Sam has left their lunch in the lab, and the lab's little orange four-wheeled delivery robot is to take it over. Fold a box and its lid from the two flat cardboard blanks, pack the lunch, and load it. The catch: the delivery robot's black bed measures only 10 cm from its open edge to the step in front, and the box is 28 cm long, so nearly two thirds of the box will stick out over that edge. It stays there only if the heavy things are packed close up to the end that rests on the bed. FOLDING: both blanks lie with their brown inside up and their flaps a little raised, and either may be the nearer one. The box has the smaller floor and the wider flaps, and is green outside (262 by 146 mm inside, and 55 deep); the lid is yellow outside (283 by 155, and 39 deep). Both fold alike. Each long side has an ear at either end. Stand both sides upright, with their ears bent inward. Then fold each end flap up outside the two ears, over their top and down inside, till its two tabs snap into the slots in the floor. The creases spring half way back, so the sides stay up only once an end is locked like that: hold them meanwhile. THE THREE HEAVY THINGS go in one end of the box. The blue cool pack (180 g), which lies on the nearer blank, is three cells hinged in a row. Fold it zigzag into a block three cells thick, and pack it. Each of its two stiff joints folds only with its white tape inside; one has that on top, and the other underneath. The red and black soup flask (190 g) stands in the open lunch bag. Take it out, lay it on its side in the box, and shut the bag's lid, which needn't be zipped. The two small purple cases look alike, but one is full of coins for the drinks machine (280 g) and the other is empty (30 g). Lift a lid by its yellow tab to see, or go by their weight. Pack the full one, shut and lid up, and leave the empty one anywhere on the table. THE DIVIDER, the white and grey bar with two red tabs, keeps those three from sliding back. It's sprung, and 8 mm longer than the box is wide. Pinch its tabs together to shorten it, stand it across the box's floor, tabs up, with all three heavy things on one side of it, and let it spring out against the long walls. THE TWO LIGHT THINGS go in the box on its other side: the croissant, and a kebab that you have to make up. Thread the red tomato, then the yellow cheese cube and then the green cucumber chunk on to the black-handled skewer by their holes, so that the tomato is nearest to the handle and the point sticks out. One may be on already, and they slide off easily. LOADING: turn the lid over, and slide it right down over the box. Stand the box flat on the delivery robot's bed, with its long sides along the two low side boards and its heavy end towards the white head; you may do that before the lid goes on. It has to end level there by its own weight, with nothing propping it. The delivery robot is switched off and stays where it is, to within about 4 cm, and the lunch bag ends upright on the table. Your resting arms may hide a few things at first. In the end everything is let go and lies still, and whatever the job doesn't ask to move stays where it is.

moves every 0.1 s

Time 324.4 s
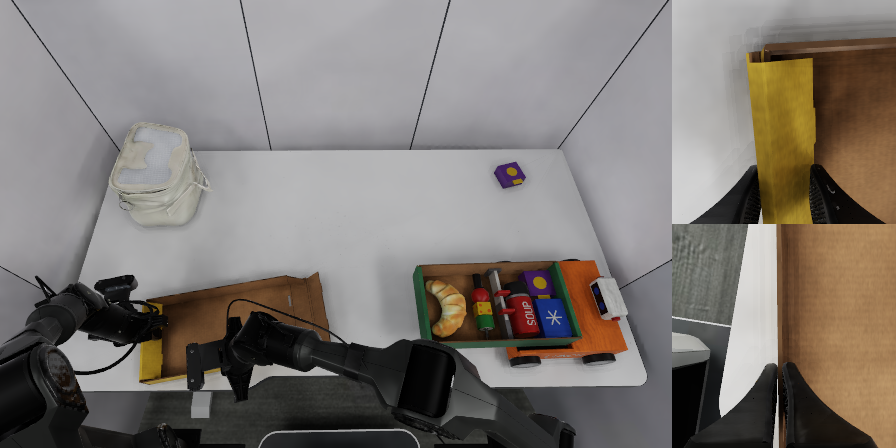C560 R447706287460592497481495598002 L407708303515599506597485516027

R528546494495502486499 L504502497
R528546494495502485499 L503502497
R528545494495502486499 L503502497
R527544494495502486499 L501502497499499502474
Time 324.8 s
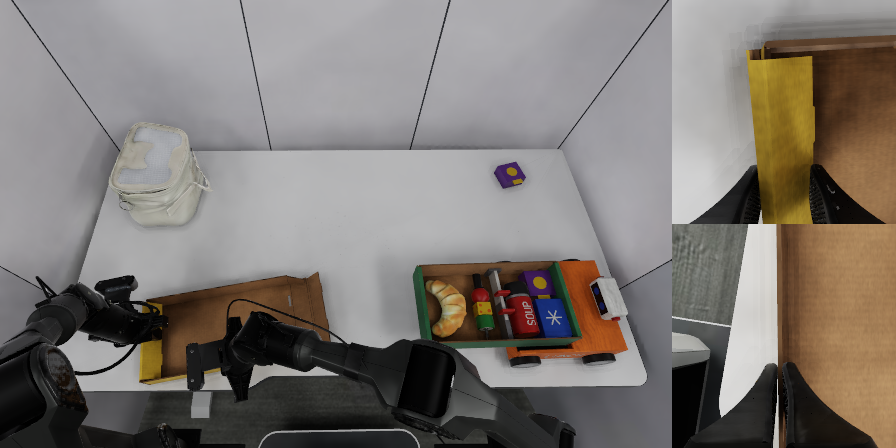C560 R447706287460592497481495598002 L406709303514599506597485517021

R526542493495502487499 L500503496499499505474
R521534495496501489498 L501503496498499506486
R517529496497500491498 L501502496498499506490
R516526496498500492498 L500502497499499505490
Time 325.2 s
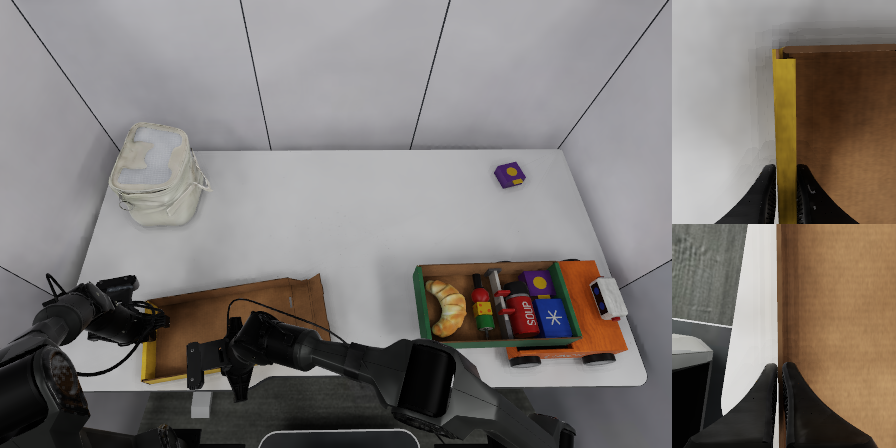C560 R447706287460592497482496598002 L406709303507600505598492518010

R514523497498500493498 L500502497499499504490
R513521497499499493498 L500502497499499504491
R512519497499499494498 L500502496499499503491
R510516497499499494498 L500503496
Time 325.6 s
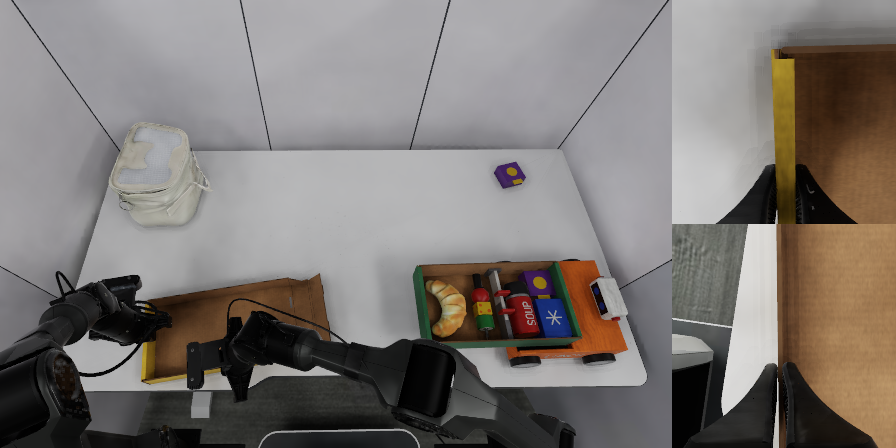C560 R447706287460592497483496598002 L406709303503600504598496518009

R509514498499499495498 L500503496499499502491
R508512498500499496498 L500503496
R506510498500499496498 L500503496499499502492
R506510498500499496498 L500503495
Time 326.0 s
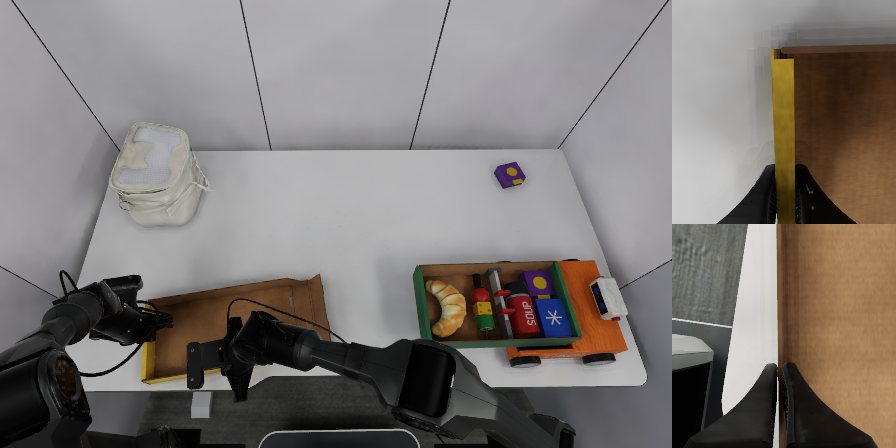C560 R447706287460592497483496598002 L406709303501600504598498518009

R506510499500499496498 L500503496
R506510499500499496498 L500503496
R506510499500499496498 L500503496
R506510500500499496498 L500503496
R507510500500499496498 L500503496
R506510499500499497498 L500503496
R506510499500499497498 L500503496
R506510499500499496498 L500503496
R507510499500499496498 L500503496
R507510499500499496498 L500503496
R506510499500499497498 L500503496
R506510499500499497498 L500503496
R506510499500499496498 L500503496
R506510499500499496498 L500503496
R507510499500499496498 L500503496
R506510499500499497498 L500503496
R506510499500499497498 L500503495
R506510499500499496498 L500503496
R506510499500499496498 L500503496
R506510499500499497498 L500503496
R506510499500499497498 L500503496
R506510499500499496498 L500503496
R506510499500499496498 L500503496
R507510499500499496498 L500503496
R506510499500499497498 L500503496
R506508499500499497514 L500503496
R506506499500499497514 L500503496
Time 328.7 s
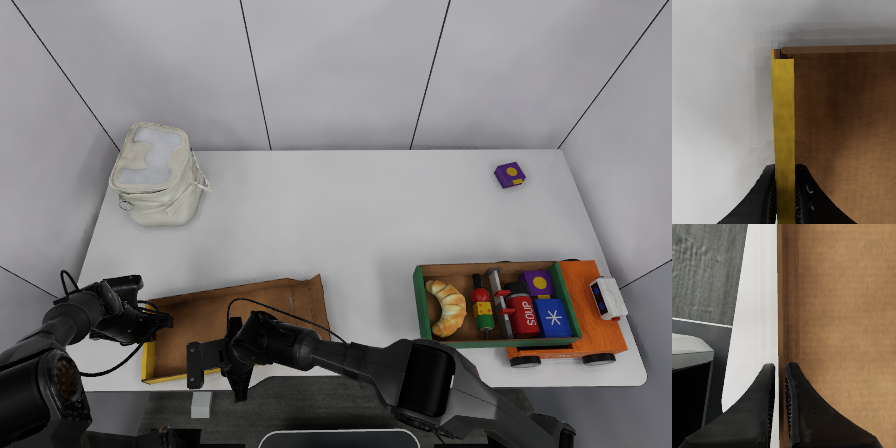C560 R447706287460592496483496598010 L406709303501600504598498518009

R504493500500499496511 L500503496
R502479500500499497500 L500503496
R511465500 L500503495
R521456501 L500504495
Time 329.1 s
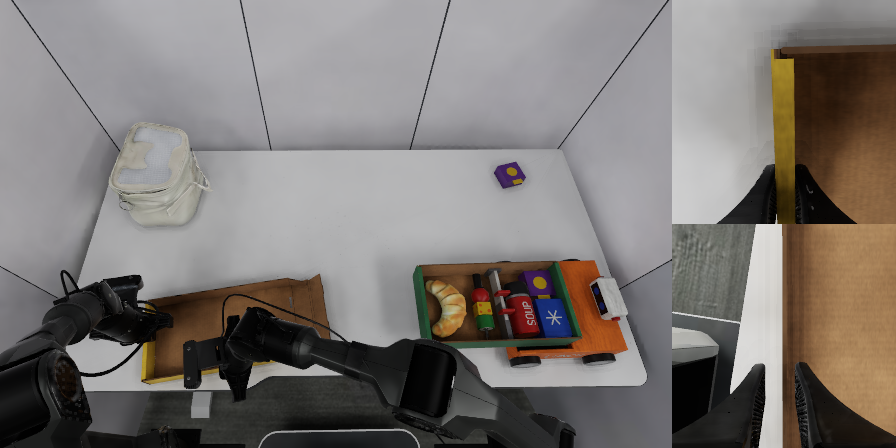C560 R448701286462592495481498598015 L406709303501600504598498518009

R527461501497509498500 L501505495
R530472503494518497500 L501505494498500500492
R531487504490526495500 L502507493
R530494504488530494500 L503508493
